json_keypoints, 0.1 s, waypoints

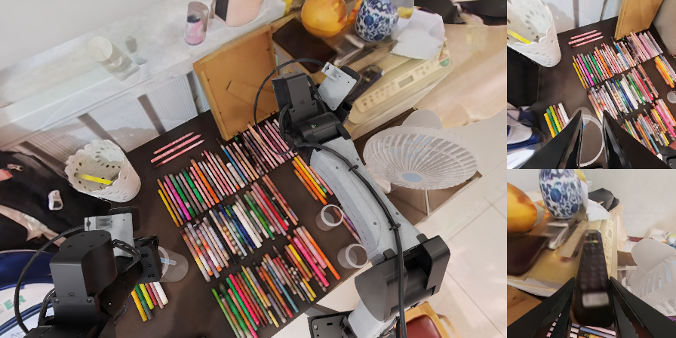R 496 -251 276, 55 -75 -36, -79 -61 6, 43. L 243 196 244, 60 -10 -80, -1 -99 12, 27. Camera 144 -2 793, 38 -5 -93, -14 -99 0
{"right": {"points": [430.2, -160.3, 318.5, 521.2, -231.7, 273.9, 471.5, -269.7, 277.4]}, "left": {"points": [171.7, 207.3, 339.0, 243.2, 172.3, 246.3, 243.5, 218.9, 240.8]}}

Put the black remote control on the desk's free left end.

{"right": {"points": [383.6, -131.8, 337.7, 472.1, -205.2, 294.8, 431.3, -237.8, 298.1]}, "left": {"points": [191.5, 202.1, 347.8, 261.3, 161.0, 255.5, 256.9, 211.8, 244.4]}}
